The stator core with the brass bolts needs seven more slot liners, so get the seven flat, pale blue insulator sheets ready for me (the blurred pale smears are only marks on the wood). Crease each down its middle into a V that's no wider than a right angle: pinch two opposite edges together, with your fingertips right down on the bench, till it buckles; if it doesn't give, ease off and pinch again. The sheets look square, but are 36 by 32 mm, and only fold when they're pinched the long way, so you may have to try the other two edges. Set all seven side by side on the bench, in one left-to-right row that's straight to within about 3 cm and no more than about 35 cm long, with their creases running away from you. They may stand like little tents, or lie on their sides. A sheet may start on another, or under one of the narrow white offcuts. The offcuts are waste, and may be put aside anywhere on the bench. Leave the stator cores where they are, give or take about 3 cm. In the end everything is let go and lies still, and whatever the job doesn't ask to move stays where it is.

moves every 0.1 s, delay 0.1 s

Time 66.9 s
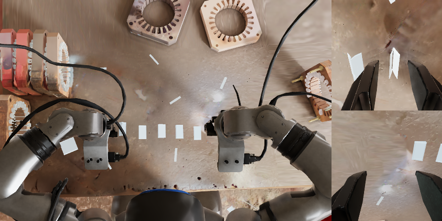C583 R536701267502600500400502499055e572645242 L468714264498600498400498498030e433657240

L513493503502500498494
L509493503
L506494504
L504494504
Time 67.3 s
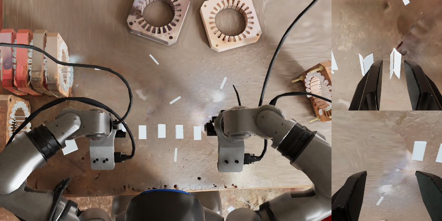C583 R536701267502600500400502499055e572645242 L470714264499600498400499499024e434657242

L504494504
L503494504
L503494504
L502496503
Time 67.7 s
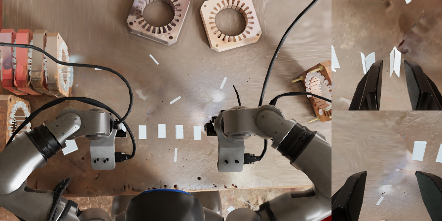C583 R536701267502600500400502499055e572645242 L471713264499600499400499499024e434656242

L501498502
hold
hold
hold
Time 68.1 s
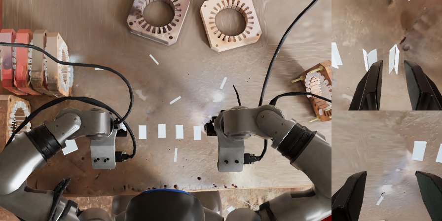C583 R536701267502600500400502499055e572645242 L471713265500600500400500499024e434656242

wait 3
L499503500
L498506500
L497506500
L497504499
L494500499
